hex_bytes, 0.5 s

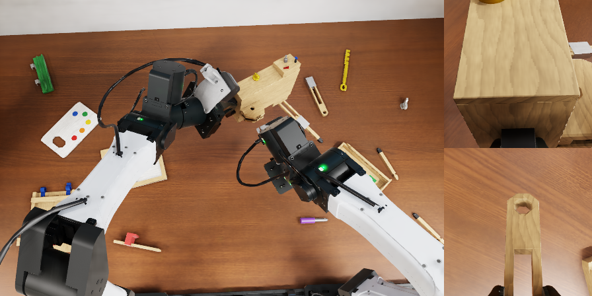R 140 743 261, 0 89 45, 87 -22 43, 19. L 16 701 377, 73 52 44, 52 -1 -86, 14. Camera 896, 0 93 37, 100 0 0

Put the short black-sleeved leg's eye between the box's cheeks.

86A65D72379DAE8B21FFF800800800800800800FFF
